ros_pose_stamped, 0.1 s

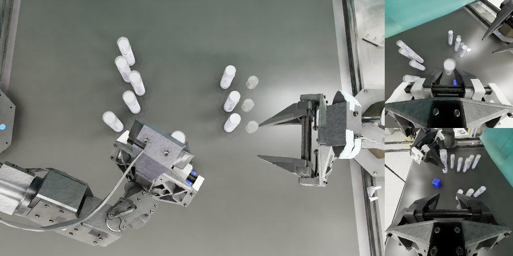R -46 -157 152, 8 85 -52, 100 -8 1, 49. L -52 7 141, 64 -40 -65, -52 -85 1, 22. Camera -137 -3 677, 21 -3 -98, 1 -100 4
right_pose: {position: {x: -0.0457, y: -0.1571, z: 0.1523}, orientation: {x: -0.641, y: -0.591, z: -0.363, w: 0.329}}
right_gripper: {position: 0.0490}
left_pose: {position: {x: -0.0524, y: 0.0066, z: 0.1411}, orientation: {x: 0.876, y: -0.244, z: 0.399, w: 0.116}}
left_gripper: {position: 0.0223}

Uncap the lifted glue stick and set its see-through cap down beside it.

right_pose: {position: {x: -0.0455, y: -0.1573, z: 0.1521}, orientation: {x: -0.641, y: -0.591, z: -0.363, w: 0.329}}
right_gripper: {position: 0.0500}
left_pose: {position: {x: -0.0463, y: -0.0342, z: 0.1341}, orientation: {x: 0.855, y: -0.304, z: 0.398, w: 0.136}}
left_gripper: {position: 0.0116}
